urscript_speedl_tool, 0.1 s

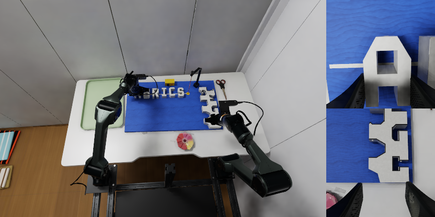R 286 883 418, -3 87 49, 100 0 6, 50. L -168 1017 653, 0 98 21, 100 -1 4, 42. Camera 1057, 0 88 47, 100 0 0

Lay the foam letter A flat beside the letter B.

speedl(in_tool([0.000, 0.000, 0.000, 0.00, 0.00, 0.00]), a=5) # right
rq_move(129) # right
speedl(in_tool([-0.004, 0.000, 0.004, 0.00, 0.00, 0.00]), a=5) # left
rq_move(202) # left
